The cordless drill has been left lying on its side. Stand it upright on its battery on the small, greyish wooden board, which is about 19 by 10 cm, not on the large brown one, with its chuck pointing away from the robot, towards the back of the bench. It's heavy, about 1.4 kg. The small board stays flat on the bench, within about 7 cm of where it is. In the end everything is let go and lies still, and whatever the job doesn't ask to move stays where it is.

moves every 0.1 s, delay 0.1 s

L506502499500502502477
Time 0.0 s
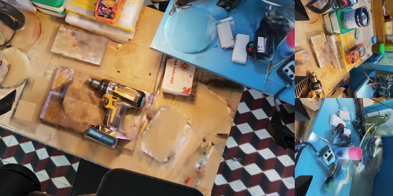C580 R601720282498557582600497504108e565709161 L405725304550558565579500439108e407705189

L511505499499504504477
L509504499499503502480
L509503499499503502490e488489494
L511505498499504504500e485486492
L514507496499506505500
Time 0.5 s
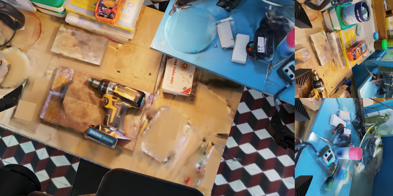C580 R601720282498557582600497504108e565709161 L409726304550561562576503435085e405703187

L513506497499505504500
L513505498499504504500
L514506498499505504500e486488498
L515506498499505504500e484487498
L514507496498505505500
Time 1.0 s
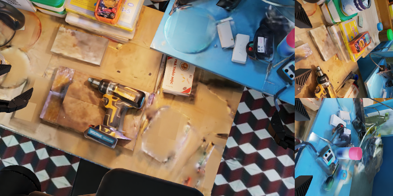C580 R601720282498557582600497504108e565709161 L415729303550565557570507429085e400699186

L514506497498505505500
L513505498499505504500
L513506498499505504500
L514506498499505504500
L515506498499505504500
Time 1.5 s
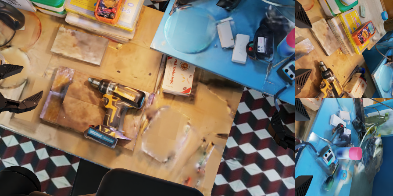C580 R601720282498557582600497504108e565709161 L422732303549571550563511423085e395695187

L514506497499505504500e488492505
L515506497499505504500e488492506
L514506497499505504500
L514506497499505504500
L513506497499505504500
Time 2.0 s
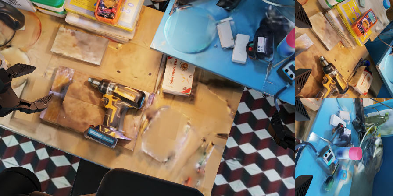C580 R601720282498557582600497504108e565709161 L429735302548575545555514418085e390693190

L514505497499505504500
L514506498499505505500
L515506498499505505500
L514505498499505504500
L514504498499505503500
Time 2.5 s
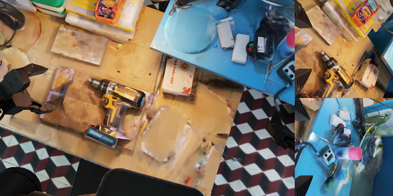C580 R601720282498557582600497504108e565709161 L435738301545580539547516413085e385691196

L514505499499505504500
L515505499499505504500
L515505498499505504500
L515505498500505504500
L514504498500505504500
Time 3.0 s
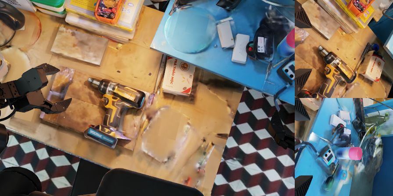C580 R601720282498557582600497504108e565709161 L442740301542584534538517409085e380689204

L514504498499505504500
L514505499499505504500
L515505499499506504500
L515505498499506504500
L514504499500505504500
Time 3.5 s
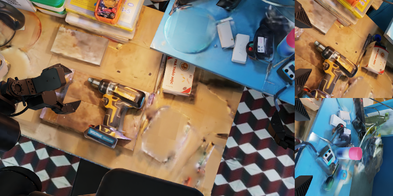C580 R601720282498557582600497504108e565709161 L449743300539588528529517406085e376688216

L513504499500504504500
L514504498500505504500
L515505498499506504500
L514505499499505504500
L514505499499505504500
